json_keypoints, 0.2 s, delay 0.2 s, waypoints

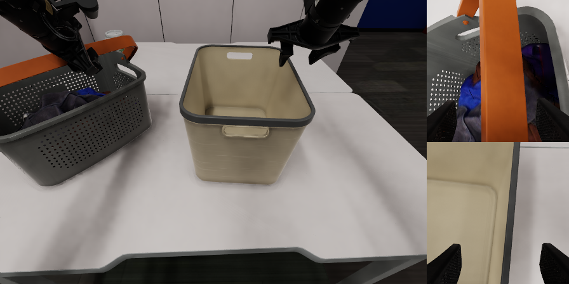R 444 -218 245, 55 -2 -84, -1 -100 1, 59. L 445 238 250, 69 0 -73, -55 -65 -52, 62. Camera -7 -17 424, 72 -3 -69, -3 -100 1
{"right": {"points": [378.2, -216.3, 345.8, 444.4, -178.6, 245.0, 443.4, -257.7, 245.8]}, "left": {"points": [362.6, 237.6, 337.5, 422.3, 211.0, 228.8, 467.6, 264.1, 271.5]}}

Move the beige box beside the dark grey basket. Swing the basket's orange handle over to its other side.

{"right": {"points": [378.7, -216.2, 345.6, 444.6, -178.8, 244.4, 443.2, -258.3, 245.4]}, "left": {"points": [365.8, 241.2, 340.4, 427.5, 217.1, 233.5, 469.1, 266.2, 273.0]}}
